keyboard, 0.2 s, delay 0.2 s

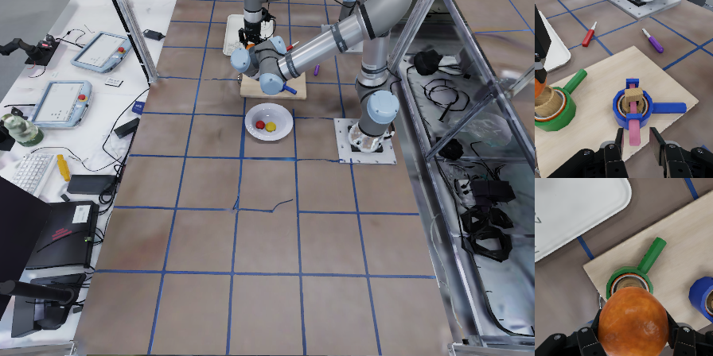R -41 863 1161, 0 100 0, 86 0 -51, 62. L 42 876 1001, 39 74 54, 81 0 -59, 30. Camera 1000, 3 88 48, 100 -3 0

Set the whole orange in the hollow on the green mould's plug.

R> f4 x40
